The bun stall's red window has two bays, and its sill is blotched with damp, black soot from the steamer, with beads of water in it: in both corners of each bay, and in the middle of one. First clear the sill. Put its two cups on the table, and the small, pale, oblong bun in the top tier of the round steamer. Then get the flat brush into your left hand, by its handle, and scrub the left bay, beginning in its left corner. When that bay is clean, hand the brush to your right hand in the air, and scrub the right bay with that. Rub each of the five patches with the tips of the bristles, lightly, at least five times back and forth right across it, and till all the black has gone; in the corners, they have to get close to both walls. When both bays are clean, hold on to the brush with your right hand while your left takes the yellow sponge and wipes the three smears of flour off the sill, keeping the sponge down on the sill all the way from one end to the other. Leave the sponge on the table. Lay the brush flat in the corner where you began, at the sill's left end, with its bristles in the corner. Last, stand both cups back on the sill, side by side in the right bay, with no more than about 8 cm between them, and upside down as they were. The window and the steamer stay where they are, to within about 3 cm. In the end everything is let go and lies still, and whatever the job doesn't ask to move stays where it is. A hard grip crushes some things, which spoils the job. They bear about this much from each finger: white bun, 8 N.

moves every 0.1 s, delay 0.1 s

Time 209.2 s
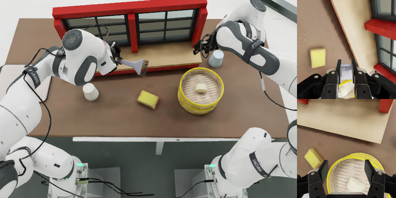C564 R563726419464592513591532528071e619649298 L465716401527588539482545412020e390651271

R583550555501537474509 L447522501494443482490e528515463
R574553552501532476513 L446522502494443483490
R565556548500528478505 L446522502494443483490
R545560540500518483505 L447522502494444483490
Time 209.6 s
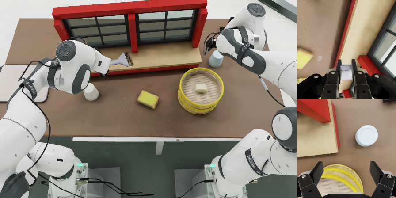C564 R586740431489597522599513493086e611647303 L448725402515589544543534416020e397655263

R529564534500510487500 L448523502494444484490
R517546526499505491500 L448523502494444484490
R509529517499503494500 L449524502493444484490
R506512512499501496500 L451524503494446484490
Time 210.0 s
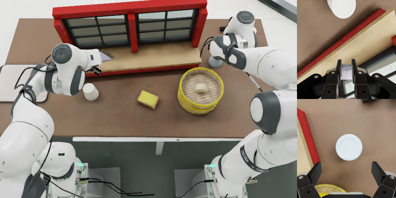C564 R595756438501597523598503481088e600648314 L430735403503591542588517455020e407657261

R505501510 L454525505495448485490
R504497510 L468530519502463488490
R504498509 L482536532508477492490
R503500507 L497528530508489495490
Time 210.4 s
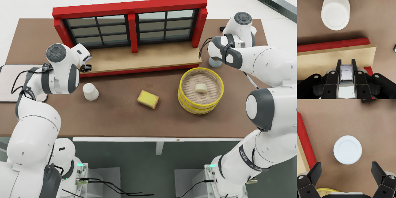C564 R595757440503597523598502481088e598649316 L415743405494592539600505503020e416657265

R503503505 L506520522505496495490
R502504503 L510509514502499495490
R501504501 L510500511501500496490
R501502500 L510497509501500497490
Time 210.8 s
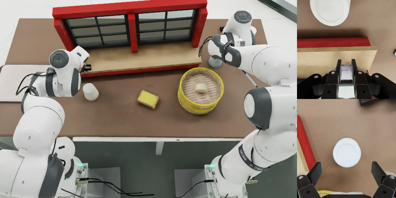C564 R596757441504597523598501480088e597649317 L413750409493590542599503510020e417655271

L510496509501500497490
L509497509501501497490
R500498499 L508498508
R499499499 L506500506
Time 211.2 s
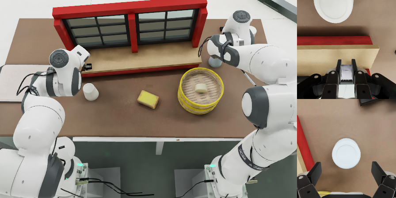C564 R596758441505597522598500481088e596649318 L414749411494590544599501511020e417655271

R499499498 L504501503
R499499498 L502502501
R499499498
R499499498
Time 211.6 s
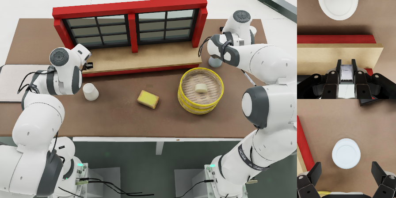C564 R596758441505597522598500481088e596649318 L415750412496590543599500510020e416654273

R499499498
R499499498 L499498499
R499499498 L499498499
R499499498 L499498499
R499499498 L499498499
